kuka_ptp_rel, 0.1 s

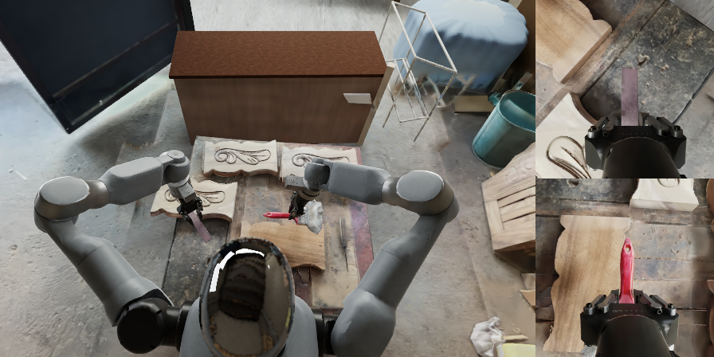R joints 48 61 -108 95 64 -26 -40, 467 -104 105, -1 24 -97, 100 3 0, 25. L joints 139 40 -77 -92 -18 -19 65, 425 250 78, -19 -15 -97, -63 77 0, 30. Camera -118 -22 1235, 55 1 -83, 6 -100 3

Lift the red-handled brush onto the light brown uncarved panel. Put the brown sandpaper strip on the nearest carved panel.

R: PTP_REL {A1 -0.06, A2 -0.32, A3 1.10, A4 4.03, A5 2.12, A6 -2.63, A7 3.75}
R: GRIP(5.4)
L: PTP_REL {A1 1.80, A2 2.66, A3 -0.78, A4 6.52, A5 -2.07, A6 -1.87, A7 0.94}
L: GRIP(23.8)
